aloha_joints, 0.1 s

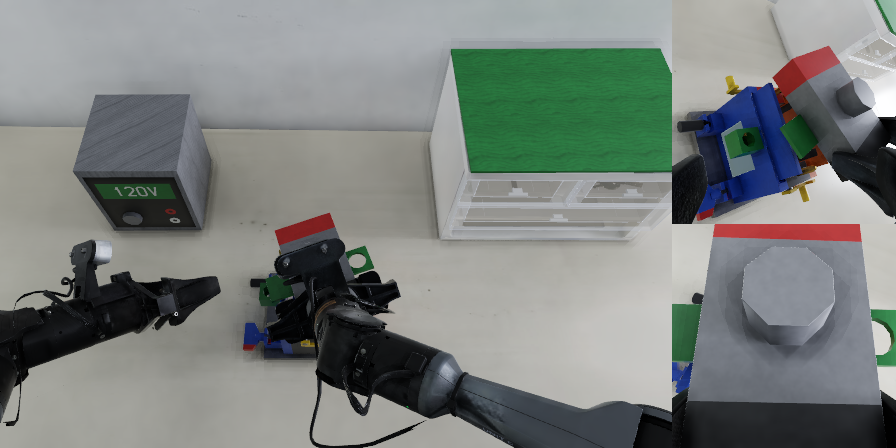R joints 61 99 -74 -36 50 58, 287 17 188, 57 12 -81, 32 -94 9, 84. L joints 17 72 -35 -74 62 62, 281 192 230, 53 -72 -46, -28 -65 70, 93. Camera 4 4 865, 51 0 -86, 1 -100 0
[0.300, 1.253, -0.613, -1.294, 1.087, 1.079, 0.93, 1.060, 1.730, -1.300, -0.621, 0.871, 1.014, 0.84]

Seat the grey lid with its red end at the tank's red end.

[0.285, 1.229, -0.630, -1.271, 1.105, 1.122, 0.87, 1.012, 1.670, -1.286, -0.508, 0.791, 0.677, 0.43]
